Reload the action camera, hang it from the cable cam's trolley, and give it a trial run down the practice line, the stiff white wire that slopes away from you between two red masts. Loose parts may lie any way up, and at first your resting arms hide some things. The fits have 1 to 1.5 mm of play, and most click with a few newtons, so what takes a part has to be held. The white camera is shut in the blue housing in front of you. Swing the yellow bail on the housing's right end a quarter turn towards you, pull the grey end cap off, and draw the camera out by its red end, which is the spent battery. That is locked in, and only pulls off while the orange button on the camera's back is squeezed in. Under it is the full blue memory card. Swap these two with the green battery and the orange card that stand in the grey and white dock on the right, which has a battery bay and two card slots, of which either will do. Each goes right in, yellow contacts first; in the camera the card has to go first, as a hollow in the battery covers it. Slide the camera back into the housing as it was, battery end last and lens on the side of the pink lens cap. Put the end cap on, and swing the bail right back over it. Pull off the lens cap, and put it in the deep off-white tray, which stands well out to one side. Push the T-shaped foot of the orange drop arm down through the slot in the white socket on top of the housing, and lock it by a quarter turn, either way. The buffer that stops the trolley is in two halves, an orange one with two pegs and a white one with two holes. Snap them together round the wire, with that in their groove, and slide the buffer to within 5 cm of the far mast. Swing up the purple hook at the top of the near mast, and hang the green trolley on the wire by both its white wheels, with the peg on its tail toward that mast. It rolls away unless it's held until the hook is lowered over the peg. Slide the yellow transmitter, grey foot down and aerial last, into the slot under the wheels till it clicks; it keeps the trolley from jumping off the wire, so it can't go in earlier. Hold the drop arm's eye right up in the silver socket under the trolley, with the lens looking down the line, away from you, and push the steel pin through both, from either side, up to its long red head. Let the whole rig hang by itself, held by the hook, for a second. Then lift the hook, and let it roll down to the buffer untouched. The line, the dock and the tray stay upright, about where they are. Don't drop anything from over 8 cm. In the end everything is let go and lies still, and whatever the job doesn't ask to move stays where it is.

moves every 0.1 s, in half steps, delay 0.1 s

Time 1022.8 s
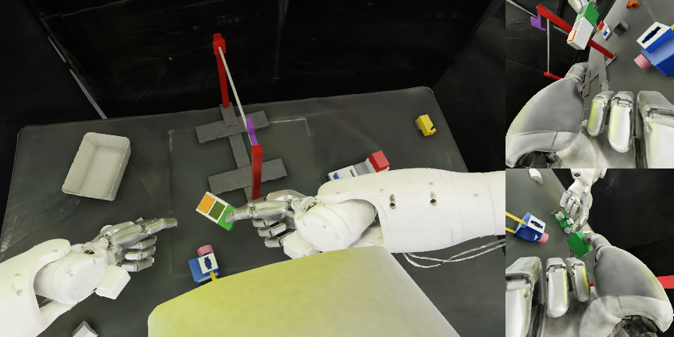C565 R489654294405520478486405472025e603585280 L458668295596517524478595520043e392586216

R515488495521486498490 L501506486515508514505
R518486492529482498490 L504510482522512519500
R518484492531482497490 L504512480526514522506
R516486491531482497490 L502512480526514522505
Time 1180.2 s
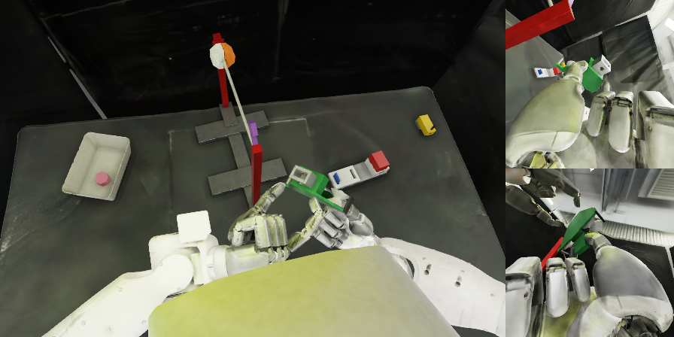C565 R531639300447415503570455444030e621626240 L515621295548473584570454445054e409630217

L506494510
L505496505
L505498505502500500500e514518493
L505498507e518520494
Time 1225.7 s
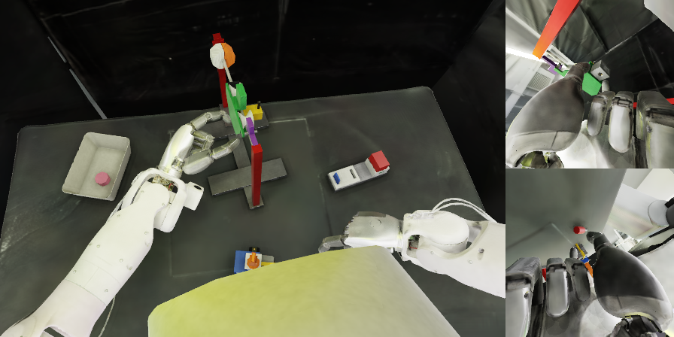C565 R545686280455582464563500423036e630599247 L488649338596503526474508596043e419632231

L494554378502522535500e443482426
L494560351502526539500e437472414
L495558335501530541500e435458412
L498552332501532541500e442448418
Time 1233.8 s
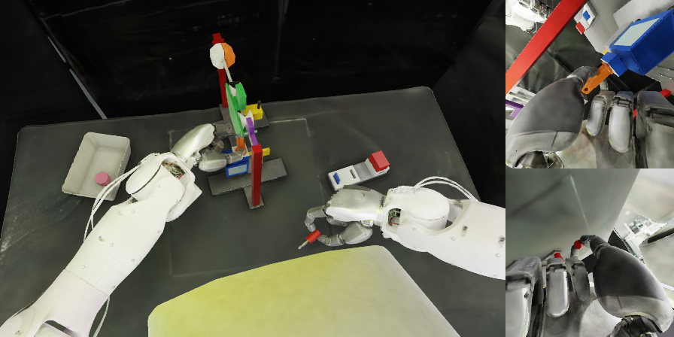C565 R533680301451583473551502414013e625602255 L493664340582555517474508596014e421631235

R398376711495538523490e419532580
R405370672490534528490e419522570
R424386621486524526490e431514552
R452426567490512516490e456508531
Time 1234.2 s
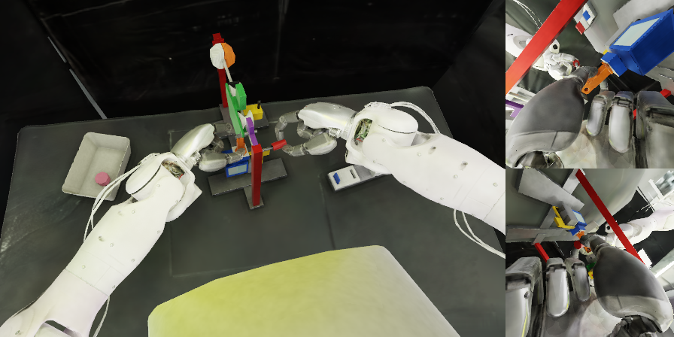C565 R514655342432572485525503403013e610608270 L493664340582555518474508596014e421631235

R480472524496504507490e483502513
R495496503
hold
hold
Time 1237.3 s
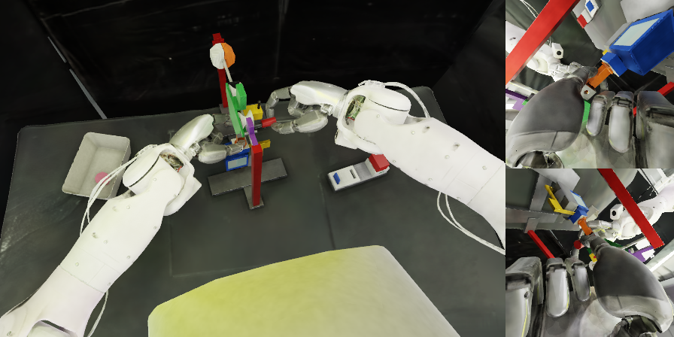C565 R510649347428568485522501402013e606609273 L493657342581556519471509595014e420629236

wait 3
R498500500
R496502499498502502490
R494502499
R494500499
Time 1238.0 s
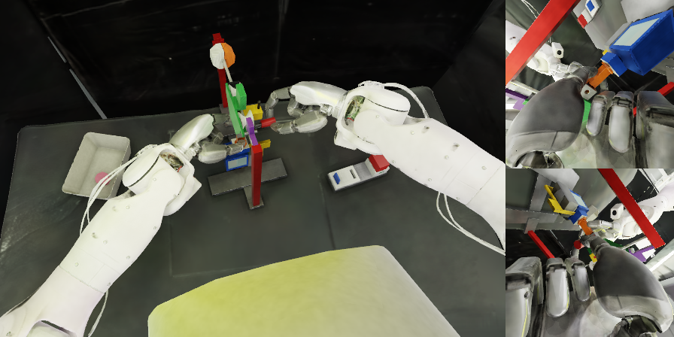C565 R509649347427567485521501402013e605609273 L493657342581556519471509595014e420629236

R492498498
R492498498
R494498499
R494500499
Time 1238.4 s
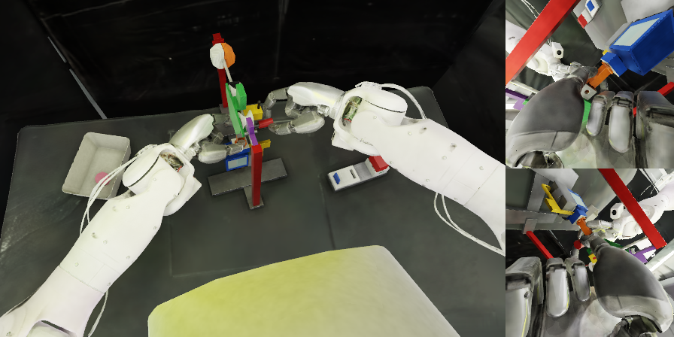C565 R508649347427567485521500402013e605609273 L493657342581556519471509595014e420629236

R494500499
R495500497
R493500496
R492500498
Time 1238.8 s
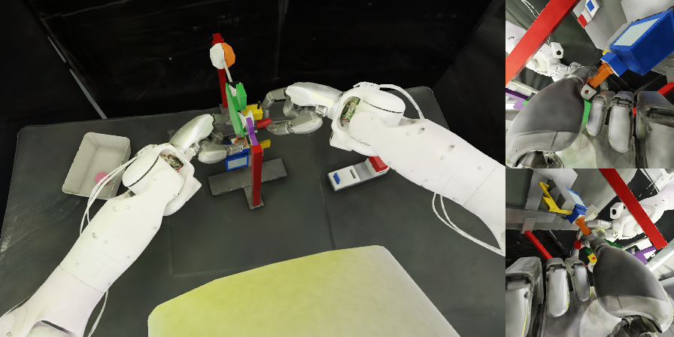C565 R507649347427567485520501402013e605609274 L493657342581556519471509595014e420629236

R492500498
R493500496
R497500497
R497500497
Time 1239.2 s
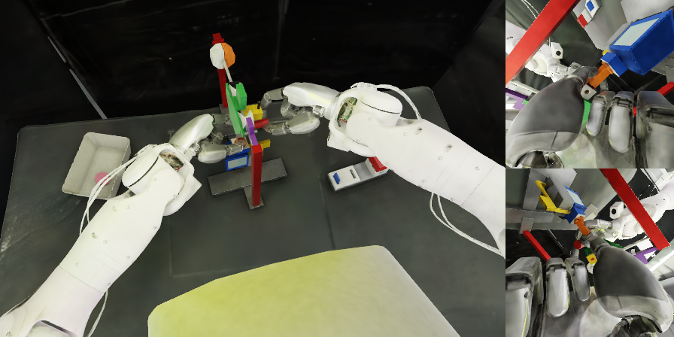C565 R506648346427567485520501402013e604610274 L493657342581556519471509595014e420629236

R494500499
R492500498
R493502496
R493500496
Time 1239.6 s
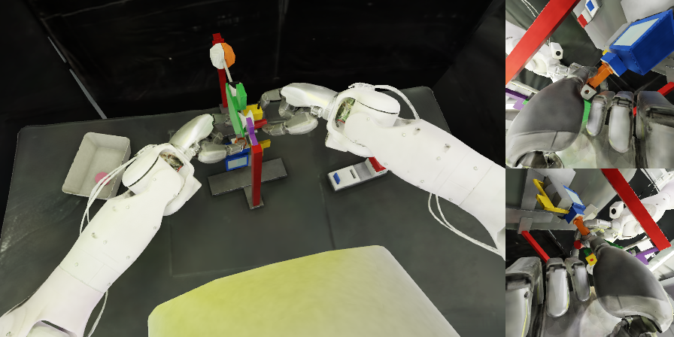C565 R505648346427567485520500402013e604610274 L493657342581556519471509595014e420629236

R494500499
R494500499
R495500497
R495500497
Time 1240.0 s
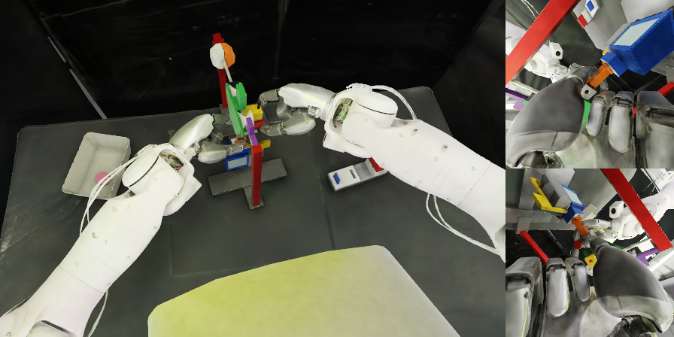C565 R503648346427567485520500402013e603610274 L493657342581556519471509595014e420629236

R493500496
R493500496
R495500497
R494500499
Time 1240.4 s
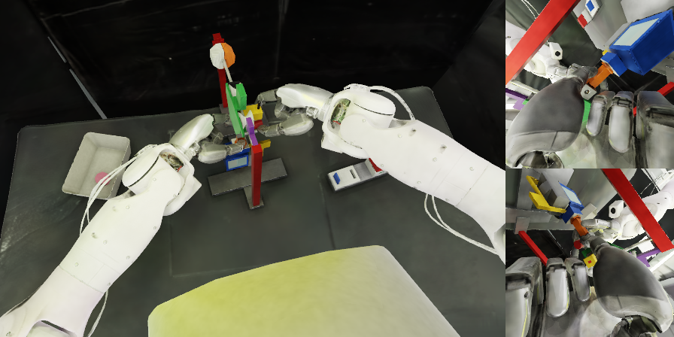C565 R502648345427567485520500402012e603610274 L493657342581556519471509595014e420629236

R494500499
R495500497
R495500497
R496500499
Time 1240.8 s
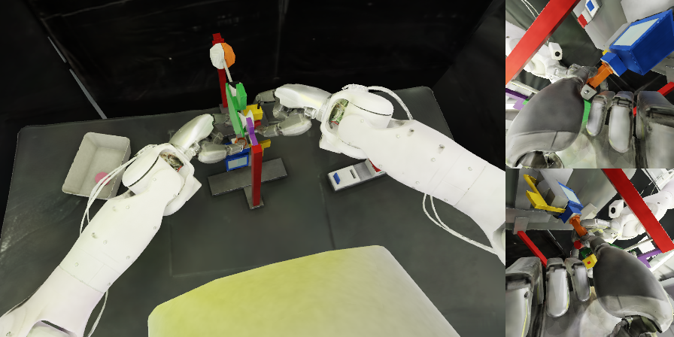C565 R502648345427567485520500402012e602610275 L493657342581556519471509595014e420629236

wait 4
R500500498
R498500498
R496500499
R496500499
hold
R500500500
hold
hold
hold
R500500500500500500520 L500500500500498500520
R500500500500500500520 L500500500500498500520
R500500500500500500515 L500500500500500500515
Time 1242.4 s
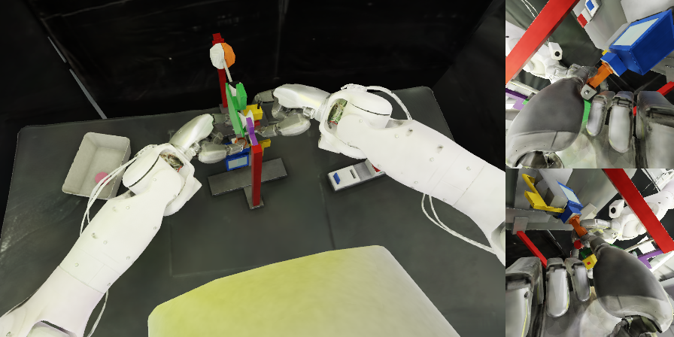C565 R501648345427567485521500402019e602610275 L493657342581556519471509595020e420629236

hold
hold
hold
hold
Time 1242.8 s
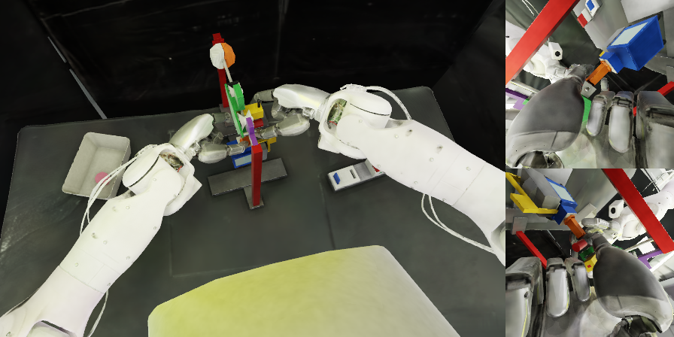C565 R501648345427567485521500402027e602610275 L493656342581556519471509595028e420629236

hold
hold
R508492502 L492496498
R518484504 L484490497
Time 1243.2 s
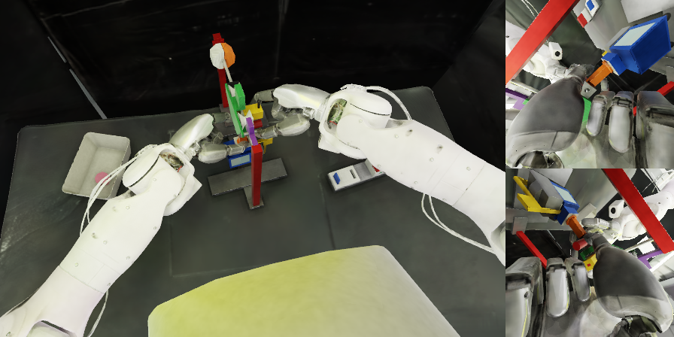C565 R501648345427567485521500402027e602610275 L493656342581556519471509595028e420629236

R521480505 L480488496
R520480504 L480488496
R516484503 L484490497
R516482500500498502500 L482492496
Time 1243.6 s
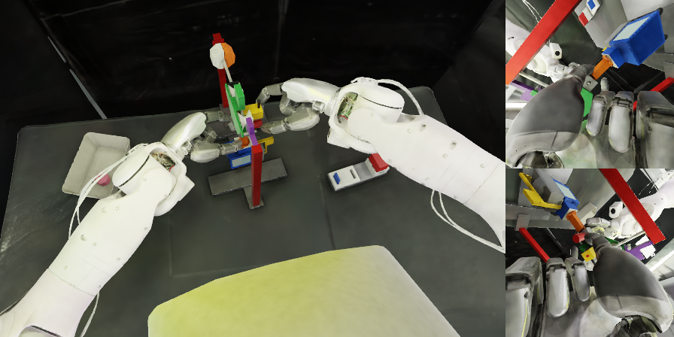C565 R505644346427567485521500402027e605608274 L489654341581556519471509595028e417628235

R517480496499496504500 L480494496
R520480494499496506500 L480494496
R520480494499494506500 L480492496
R519480496499494504500 L480492496
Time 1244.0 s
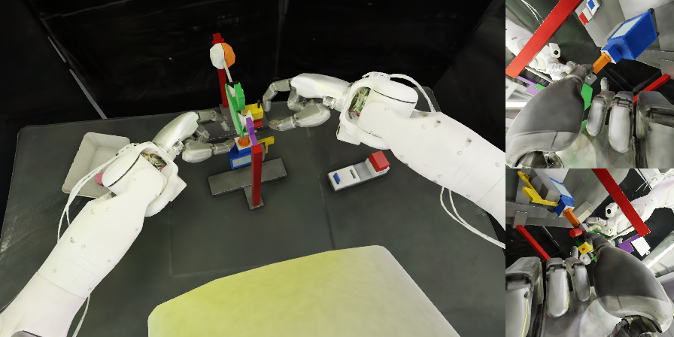C565 R509640345426565482524500403027e608607273 L485652340580556520471509595028e415627233

R519478496499496504500 L480494496
R518478494499496504500 L480494496
R513486497 L486494497
R506484491499498504506 L486498497
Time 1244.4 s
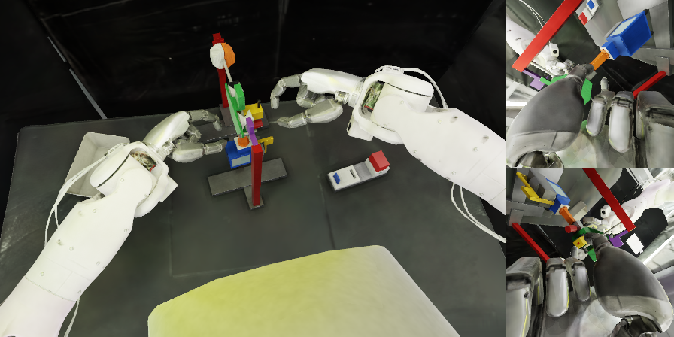C565 R513636344425563480527501404027e610605271 L482651339580556520471509595028e413626232

R500480484499496506506 L484502497
R500478484501494506500 L482502496
R500478484501496504500 L482502496
R500478482499496504500 L482502498
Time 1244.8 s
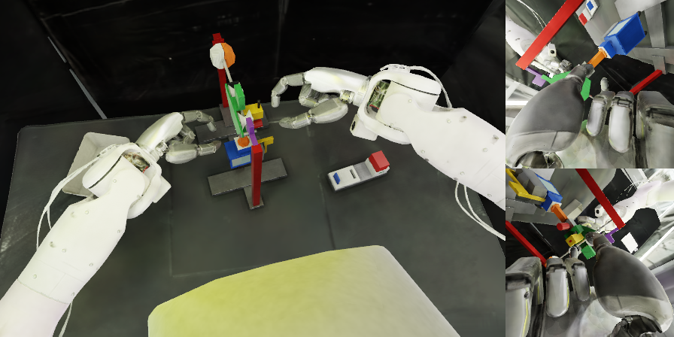C565 R513632341423560477530502405032e612604270 L478651339580556520471509595029e411625230

R500478484499496506500 L482502498
R500478484501496506500 L482502496
R500488490 L488502497
R497486493500498502500 L490500498
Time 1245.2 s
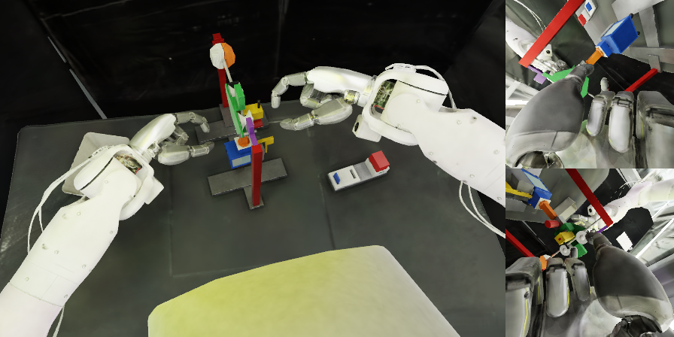C565 R513627338422557475532503405032e614603269 L475651338580556520471509595029e410624229

R492482490497496503500 L486498497
R490480490495496503500 L486498497
R492482490497496503500 L488498497
R493484492497496503500 L488498497
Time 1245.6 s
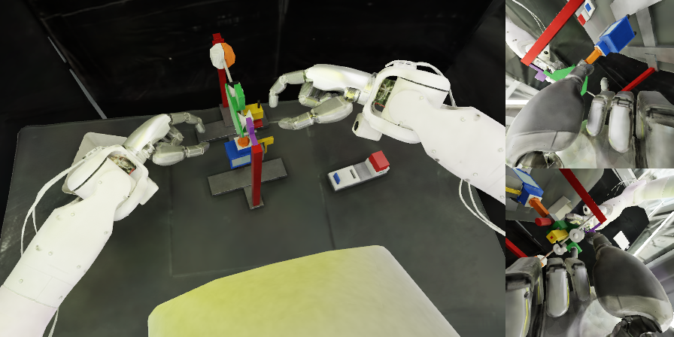C565 R512624336421555472535502406032e614603269 L472651338580556520471509595029e409624228

R493486492 L490498498
R493488494498498502500 L490500498
R493488494 L492500498
R495490495500498502500 L492500498
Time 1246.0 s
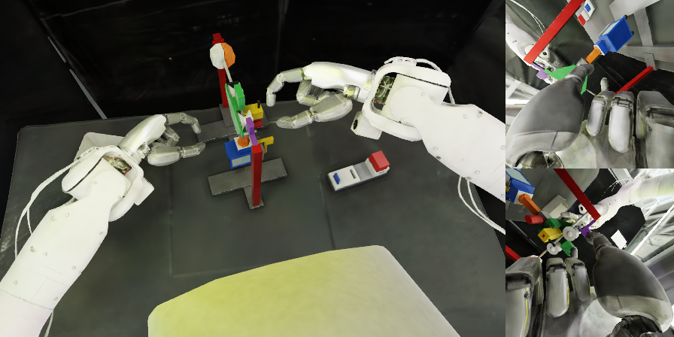C565 R510621334421553469536501407032e614603269 L470651338580556520471509595029e408623228

R497494497 L496500499
R495498497498498502500
R493498494
R493498494498498502500
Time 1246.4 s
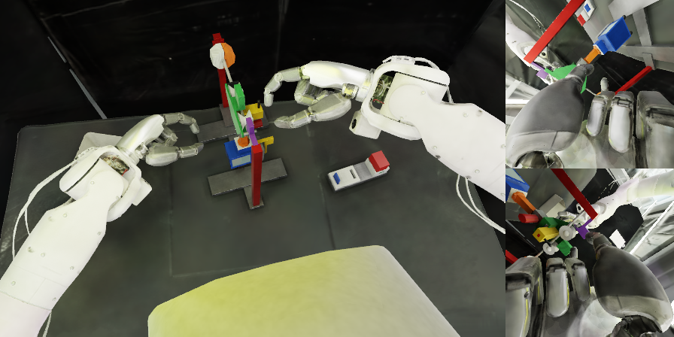C565 R509620333421552468538500407032e613602269 L470651337580556520471509595029e408623227

R493498496
R493498496
R495498497498498502500
R495500497
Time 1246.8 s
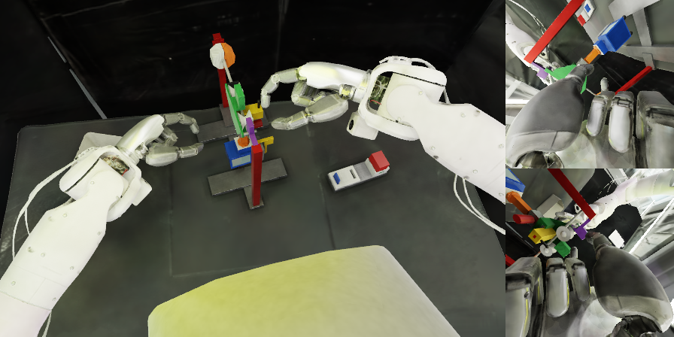C565 R508620333421551466539499408032e613603270 L470651337580556519471509595029e408623227

R493500496
R493498496500498502500
R495498497
R495500495498498500500
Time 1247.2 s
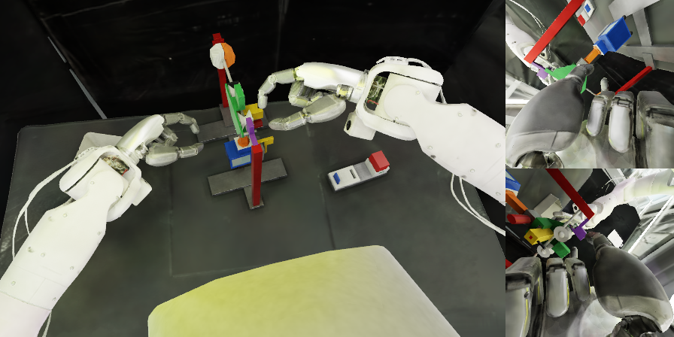C565 R507619332421550465540499408032e612603270 L470651337581556519471509595029e408623227

R493500494
R493498496498498502500
R495498497
R497500497
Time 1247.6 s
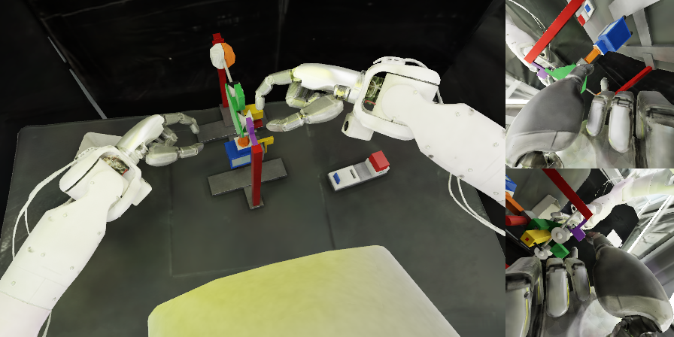C565 R506619331421549463541498409032e612603271 L470651337581556519471509595029e408623227

hold
hold
hold
hold
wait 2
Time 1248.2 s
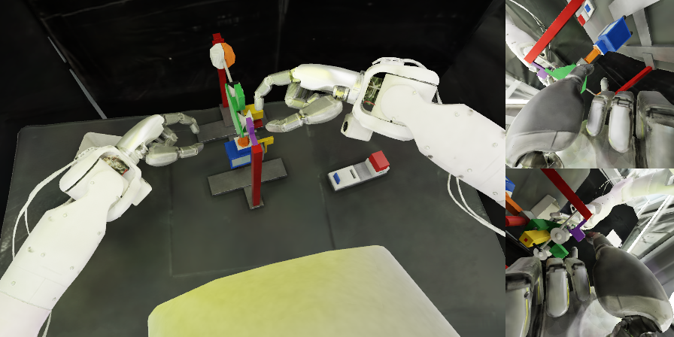C565 R505619331421549463541498409032e611603271 L470651337581556519471509595029e408623227

hold
hold
hold
hold
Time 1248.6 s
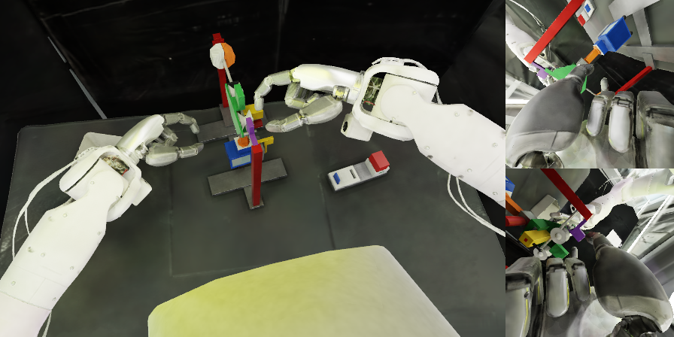C565 R505619331421549463541498409032e611603271 L470651337581556519471509595029e408623227

hold
hold
hold
hold
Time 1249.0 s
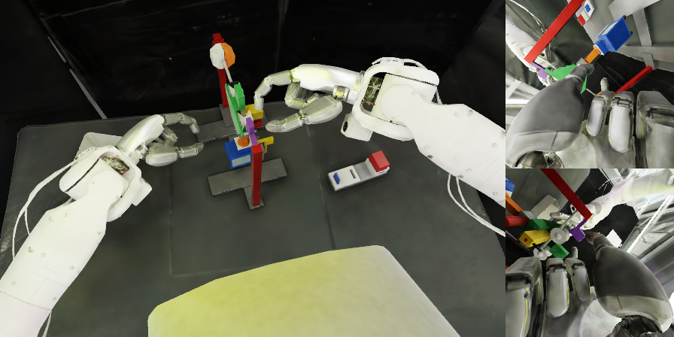C565 R505619331421549463541498409032e611603271 L470651337581556519471509595029e408623227

hold
hold
R493504496
R487508493
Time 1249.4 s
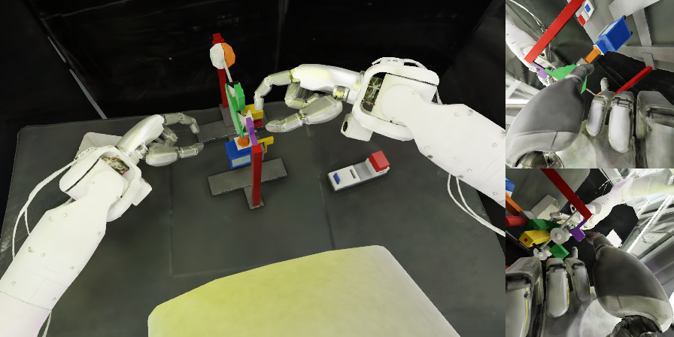C565 R505619331421549463541498409032e611603271 L470651337581556519471509595029e408623227

R485510493
R485510493
R485510493
R485510493
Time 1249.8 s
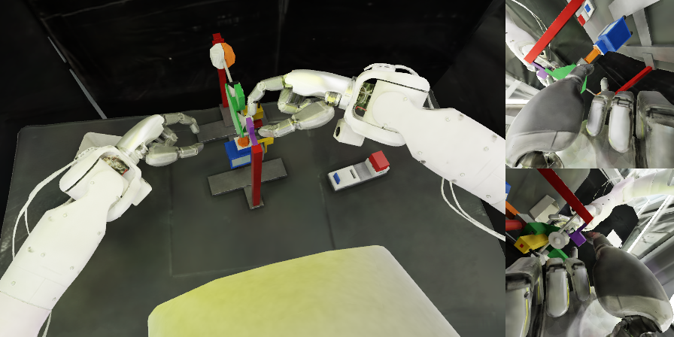C565 R502621329421549463541498409032e610604271 L470651337581556519471509595029e408623227

R494506490
R503502486
R505494489510500502500
R504488491518498504500
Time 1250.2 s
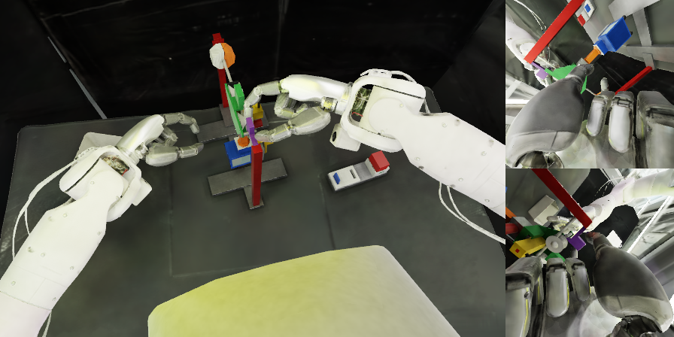C565 R501621327420549464541500409033e611605271 L470651337581556519471509595029e408623227

R505486489521498507500
R503486486521500507500
R503488484521500505500
R505488485523498505500
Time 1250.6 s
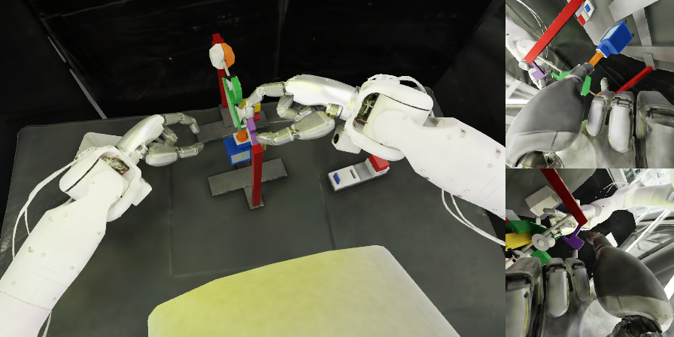C565 R501618325418550472541516410033e614604268 L470651337581556519471509595029e408623227

R505488487523498507500
R505486489521500507500
R504494493512500503500
R503502495
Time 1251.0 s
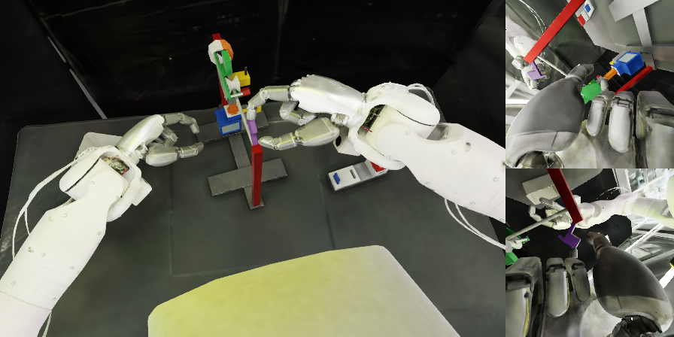C565 R502616323416550479540531414033e616604266 L470651337581556519471509595029e408623227

R501506494
R501506496
R501506496
R501506496
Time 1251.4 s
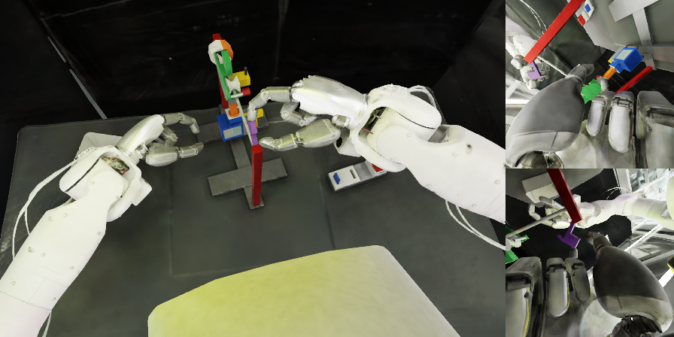C565 R502615322416550480540532414033e616604266 L470651337581556519471509595029e408623227

R501506496
R500506498
R500504502
R499500506
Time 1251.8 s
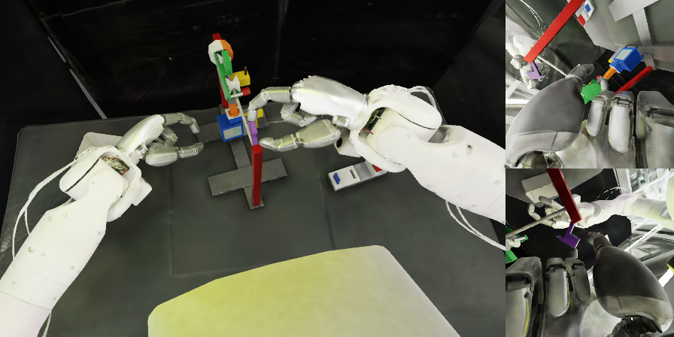C565 R502615322416550480540532414033e616604266 L470651337581556519471509595029e408623227

hold
hold
hold
hold
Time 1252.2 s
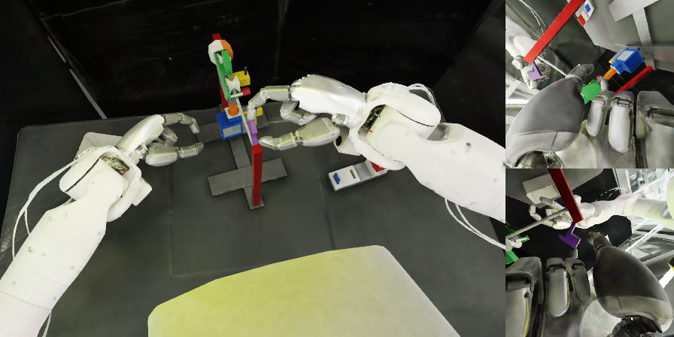C565 R502616323416551479540531414033e616604266 L470651337581556519471509595029e408623227

hold
hold
hold
hold
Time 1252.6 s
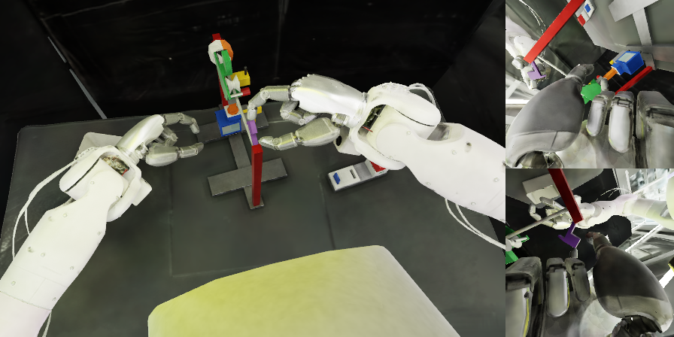C565 R502616323416551479540531414033e616604266 L470651337581556519471509595029e408623227

hold
hold
hold
hold
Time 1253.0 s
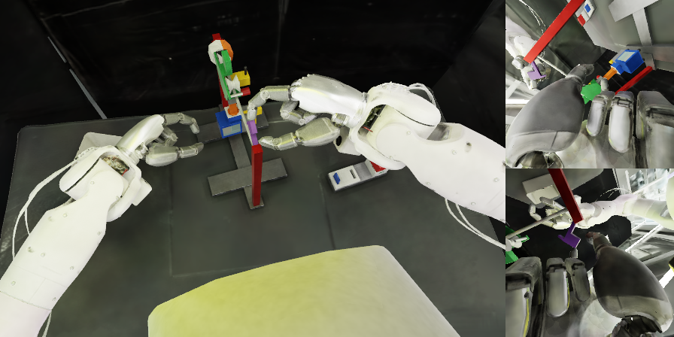C565 R502616323416551479540531414033e616604266 L470651337581556519471509595029e408623227

hold
hold
hold
hold
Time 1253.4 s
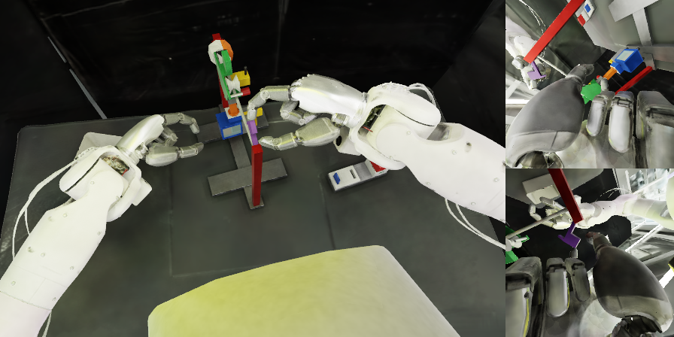C565 R502616323416551479540531414033e616604266 L470651337581556519471509595029e408623227

hold
hold
hold
hold
